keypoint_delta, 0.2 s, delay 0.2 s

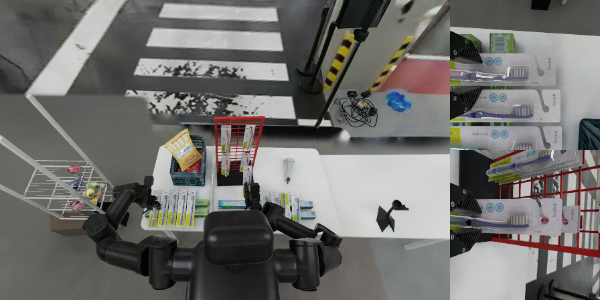R 153 1257 570, -4 52 85, 100 0 5, 21. L -417 1364 461, 0 100 9, 100 0 2, 33. Camera 1429, 1 84 54, 100 -1 0

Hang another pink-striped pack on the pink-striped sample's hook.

R496546558507438528494438527 L499499500480500500521500501
